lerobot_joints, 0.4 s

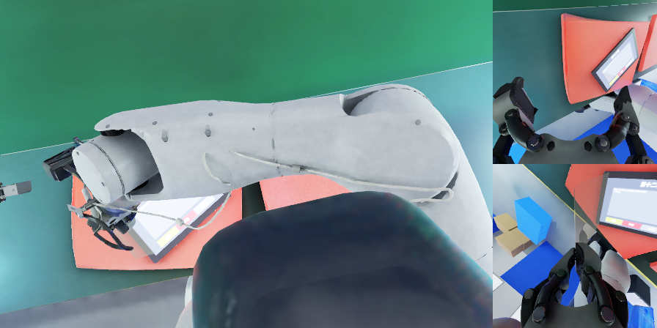R joints -142 108 160 -75 86 32 45, 230 261 282, -26 42 -87, 45 -74 -49, 0. L joints 100 17 -72 -81 -41 -36 -51, 349 489 181, 22 -49 -84, -13 -87 47, 120. Camera 188 27 958, 15 -3 -99, -19 -98 0
{"right_j1.pos": -142.5, "right_j2.pos": 108.3, "right_j3.pos": 159.6, "right_j4.pos": -74.6, "right_j5.pos": 86.3, "right_j6.pos": 31.5, "right_j7.pos": 44.6, "right_grip.pos": 0, "left_j1.pos": 99.8, "left_j2.pos": 17.3, "left_j3.pos": -71.9, "left_j4.pos": -81.4, "left_j5.pos": -41.3, "left_j6.pos": -36.1, "left_j7.pos": -51.3, "left_grip.pos": 99}

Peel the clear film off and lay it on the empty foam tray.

{"right_j1.pos": -142.6, "right_j2.pos": 108.5, "right_j3.pos": 160.0, "right_j4.pos": -74.6, "right_j5.pos": 86.4, "right_j6.pos": 31.3, "right_j7.pos": 44.8, "right_grip.pos": 0, "left_j1.pos": 99.8, "left_j2.pos": 17.3, "left_j3.pos": -71.9, "left_j4.pos": -81.4, "left_j5.pos": -41.3, "left_j6.pos": -36.1, "left_j7.pos": -51.3, "left_grip.pos": 100}
